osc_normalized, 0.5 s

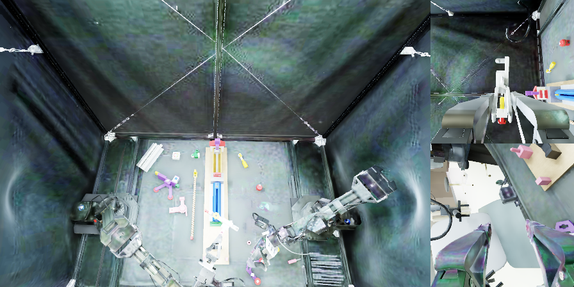R -175 -153 178, -41 75 -52, 44 -33 -83, 40. L -123 -18 289, 87 -49 -1, 0 1 -100, 21. Camera -208 17 1216, 45 -1 -89, 2 -100 2

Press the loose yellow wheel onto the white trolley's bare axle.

[-0.036, -0.082, -0.150, -0.154, -0.134, 0.099, -0.34, 0.000, 0.000, 0.000, 0.000, 0.000, 0.000, 1.00]
